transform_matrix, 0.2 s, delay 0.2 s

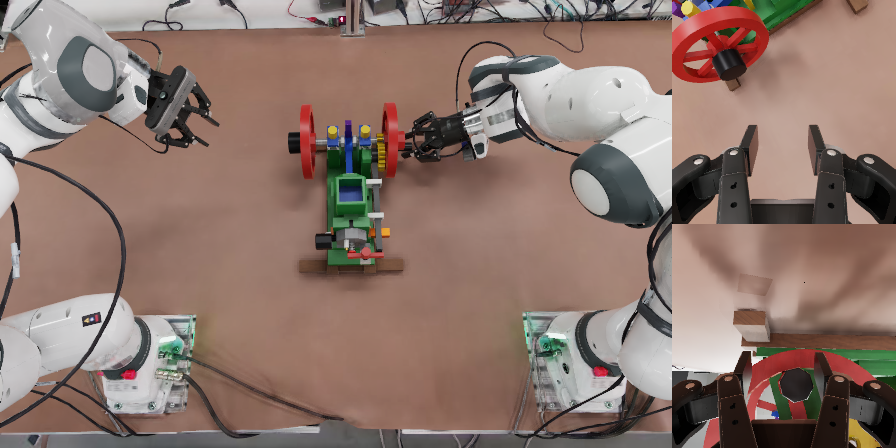R 518 -138 59, 0 83 -56, -100 -1 -2, 52. L 423 320 300, -1 -42 -91, -86 47 -21, 43. Camera -47 30 1042, 33 2 -94, -1 -100 -3
right matrix: 0.027 -1.000 0.001 0.518 -0.559 -0.014 0.829 -0.138 -0.829 -0.023 -0.559 0.059; gripper: 0.052
left matrix: -0.515 -0.857 -0.007 0.423 -0.775 0.470 -0.422 0.320 0.365 -0.212 -0.907 0.300; gripper: 0.043

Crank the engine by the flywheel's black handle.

right matrix: 0.027 -1.000 0.006 0.518 -0.557 -0.010 0.830 -0.139 -0.830 -0.026 -0.557 0.064
left matrix: -0.516 -0.857 -0.007 0.423 -0.775 0.470 -0.422 0.320 0.365 -0.212 -0.907 0.300
